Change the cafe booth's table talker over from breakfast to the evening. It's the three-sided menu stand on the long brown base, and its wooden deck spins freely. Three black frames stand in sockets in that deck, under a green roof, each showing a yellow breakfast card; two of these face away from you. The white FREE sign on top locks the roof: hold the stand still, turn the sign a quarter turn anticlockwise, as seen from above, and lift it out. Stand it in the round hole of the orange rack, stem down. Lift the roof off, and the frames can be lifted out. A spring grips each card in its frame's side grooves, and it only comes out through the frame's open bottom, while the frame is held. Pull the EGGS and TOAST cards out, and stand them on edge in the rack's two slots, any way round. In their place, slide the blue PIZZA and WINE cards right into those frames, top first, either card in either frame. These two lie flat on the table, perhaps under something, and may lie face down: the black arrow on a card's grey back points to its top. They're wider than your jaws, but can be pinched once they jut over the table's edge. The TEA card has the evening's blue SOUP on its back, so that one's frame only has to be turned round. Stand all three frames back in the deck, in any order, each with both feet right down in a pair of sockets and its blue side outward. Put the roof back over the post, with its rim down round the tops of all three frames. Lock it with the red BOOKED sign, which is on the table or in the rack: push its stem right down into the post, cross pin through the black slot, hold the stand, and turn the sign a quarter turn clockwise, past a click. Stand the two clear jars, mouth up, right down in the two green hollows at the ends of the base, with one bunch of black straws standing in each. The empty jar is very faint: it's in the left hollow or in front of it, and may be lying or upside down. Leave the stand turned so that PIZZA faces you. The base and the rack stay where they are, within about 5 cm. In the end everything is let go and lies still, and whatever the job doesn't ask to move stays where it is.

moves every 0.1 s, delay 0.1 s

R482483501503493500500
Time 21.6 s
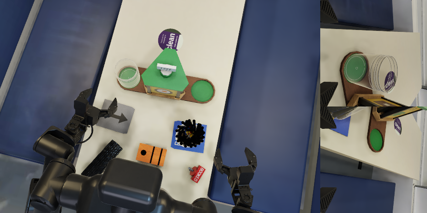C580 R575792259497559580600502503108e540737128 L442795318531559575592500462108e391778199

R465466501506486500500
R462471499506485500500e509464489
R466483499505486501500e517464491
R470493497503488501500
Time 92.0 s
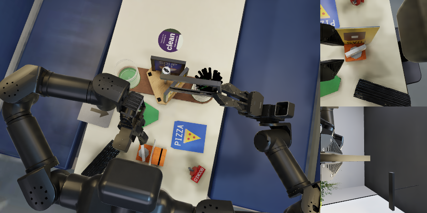C580 R544707297416450519522501598014e609720202 L479772263508594468408520534029e393706295

L477506517500505490500
L473507522500504489500
L483505514500502493500
L484505514500502493500
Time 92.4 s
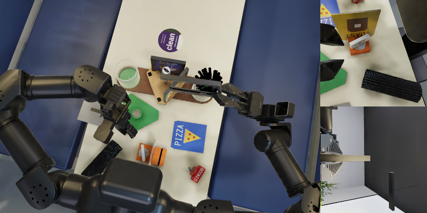C580 R544707297416450519522501598014e609720202 L470774269517593468414530540029e382710290

L479507518500503489500
L474509523500502488500
L484506515500501493500
L485508514500500492500
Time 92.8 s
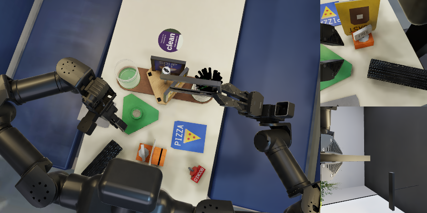C580 R544707297416450519522501598014e609720202 L462777276528590467420541544029e373714284

L481513517500500488500
L476516520499498487500
L479518518498497487500
L480522518497495486500
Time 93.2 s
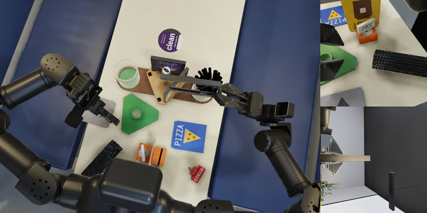C580 R544707297416450519522501598014e609720202 L454783283543584466429554544029e366718278

L485518513498495489500
L484516513497493488500
L483517515496491484500
L477514518495489485500
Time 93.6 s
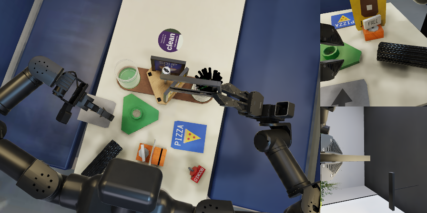C580 R544707297416450519522501598014e609720202 L448791289561572467438569537029e361723271

L478506517494490485500
L478500518494490484500
L477497518494489485500
L477492519494489485500
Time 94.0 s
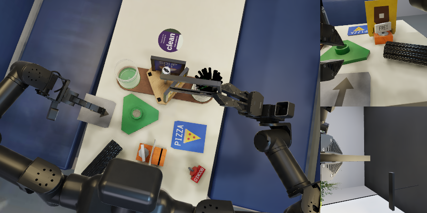C580 R544707297416450519522501598014e609720202 L438792297582551473453586520029e356724264

L477490520494489485500
L476488521494489486500
L475488519493489486500
L474491518494488486500
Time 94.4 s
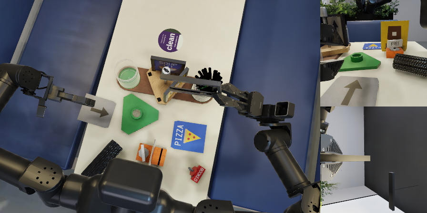C580 R544707297416450519522501598014e609720202 L430787304593531481470595507029e355725262

L474495516494488486500
L473503511495487487500
L474510508496485488500
L476522500498485491500
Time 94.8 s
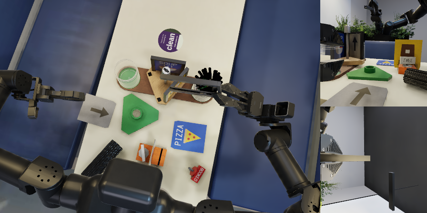C580 R544707297416450519522501598014e609720202 L419786310600507499493600496029e355727260

L477531494499485494500
L483526491499489497500
L487527488500491499500
L489529488502490499500
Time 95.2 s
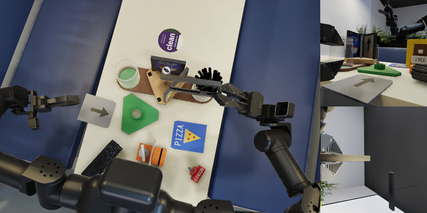C580 R544707297416450519522501598014e609720202 L412795309599502516499600496029e353729256

L490533483501491500500
L493522487500494500500
L495517490500495500500
L496515493501495499500
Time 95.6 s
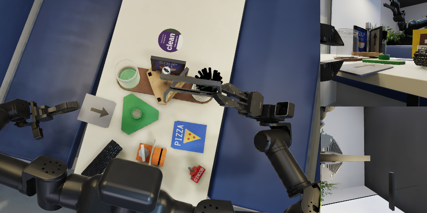C580 R544707297416450519522501598014e609720202 L408806305596501528500600499029e352730253

L496516491500495499500
L497514493501496500500
L497511494501497500500
L499507496
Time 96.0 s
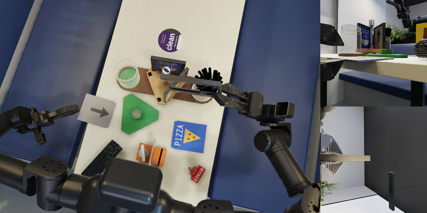C580 R544707297416450519522501598014e609720202 L407811303594500533500600500029e352732252

L499507497500498500500
L498506498501497500500
L498507496
L499507496500498499500
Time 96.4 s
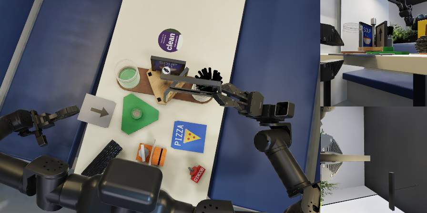C580 R544707297416450519522501598014e609720202 L406814302593500536500600501029e352733252

L499504498
L500502498
hold
hold
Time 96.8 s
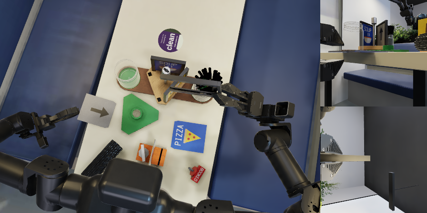C580 R544707297416450519522501598014e609720202 L405815301593500538500600501029e353734252

hold
L508498503
L515498506
L516497507
L509496506
L508496505
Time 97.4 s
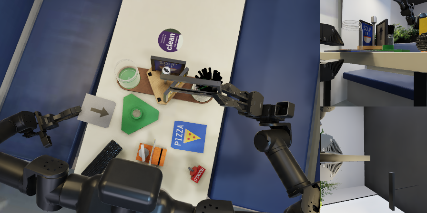C580 R544707297416450519522501598014e609720202 L410815302593499538501600500029e353734252

L509497506
L508497506
L507497505
L508498505
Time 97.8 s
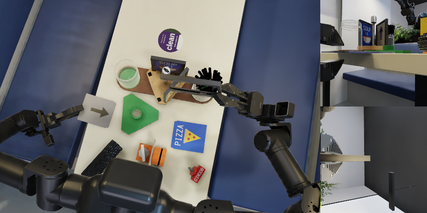C580 R544707297416450519522501598014e609720202 L413815303593500538500600500029e353734252

L509497505
L507497505
L504497503500500500471
L502498503500500500471
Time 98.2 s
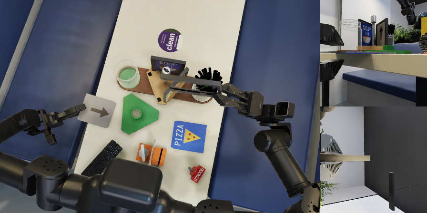C580 R544707297416450519522501598014e609720202 L415815304593500538500600500025e353734253

L501498502500500500479
L500498502
L500499502
L500499502
L500498502
L500498502
L500499502
L500499502
L500499502
L500498502
L500498502
L500499502
L500499502
L500499502
L500499502
L500499501
L501499501
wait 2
L499484501
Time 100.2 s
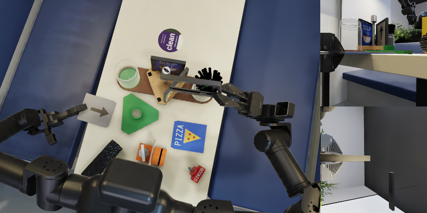C580 R544707297416450519522501598014e609720202 L415815305593500538500600500004e352732252

L498468501
L503458503496501499496
L512456503490503499496
L519458504487505499496
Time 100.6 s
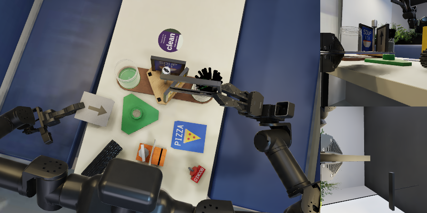C580 R544707297416450519522501598014e609720202 L417801305593504536500600491004e349725249

L521461505485506498496
L523464505484506498496
L522466506484505499496
L521467506484505500496
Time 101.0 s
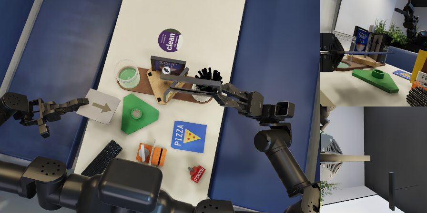C580 R544707297416450519522501598014e609720202 L426787306596510527499594466004e349720249

L521467505484505500496
L522468505484505501496
L522468504483505501496
L524468502483505501496
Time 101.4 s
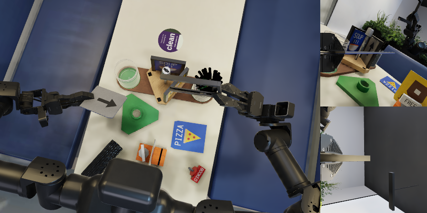C580 R544707297416450519522501598014e609720202 L434776308597517518495584446004e349720249

L525469500483504502496
L524468500483504503496
L524466500483504503496
L526465501483503504496
